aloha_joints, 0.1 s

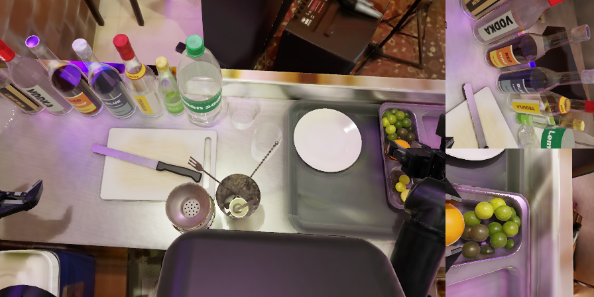R joints 6 -7 -19 -121 29 70 47, 411 -403 50, 64 2 -77, 2 -100 0, 50. L joints 35 7 55 -143 -2 45 -72, 260 440 194, 78 -27 -57, -37 -93 -6, 107. Camera 139 32 810, 29 2 -96, 7 -100 0
[0.603, 0.130, 0.958, -2.496, -0.037, 0.781, -1.265, 1.00, 0.107, -0.113, -0.335, -2.107, 0.508, 1.228, 0.820, 0.47]

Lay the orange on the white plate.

[0.603, 0.130, 0.958, -2.496, -0.037, 0.781, -1.265, 1.00, 0.093, -0.153, -0.313, -2.165, 0.529, 1.313, 0.858, 0.23]
